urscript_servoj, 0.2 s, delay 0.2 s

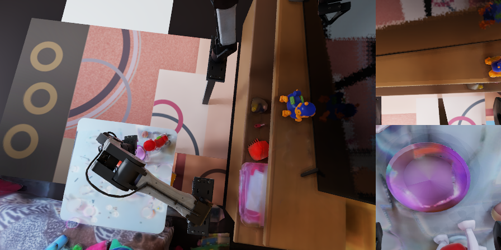R joints 155 158 93 -34 5 -36, -343 -134 70, 18 1 -98, -20 98 -2, 97. L joints 12 77 97 -84 7 11, 274 347 592, 46 -3 -89, -1 -100 3, 98. Camera -74 -136 1091, -2 16 -99, 99 13 0
servoj([2.7084, 2.7647, 1.6318, -0.5981, 0.0910, -0.6260]) # right
rq_move(2) # right
servoj([0.2139, 1.3432, 1.6970, -1.4630, 0.1248, 0.1857]) # left
rq_move(0) # left

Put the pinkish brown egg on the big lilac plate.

servoj([2.5879, 2.7969, 1.7809, -0.7184, 0.0602, -0.3795]) # right
rq_move(0) # right
